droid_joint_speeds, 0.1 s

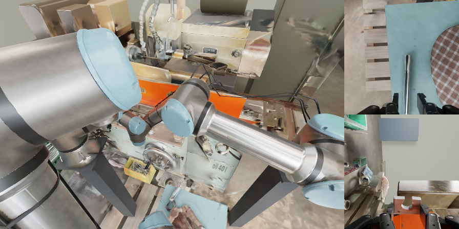R joints 157 -9 57 -228 -99 90, 289 468 340, 54 84 0, 0 0 100, 46. L joints -52 -45 111 -156 -90 -32, -361 -14 143, 0 0 -100, 94 -35 0, 32. Camera -330 1 887, 70 8 -71, 8 -100 -4

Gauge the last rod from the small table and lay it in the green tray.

[0.00, 0.00, 0.00, 0.00, 0.00, 0.00, 0.94, -0.03, 0.09, 0.04, -0.14, 0.02, -0.01, 0.63]
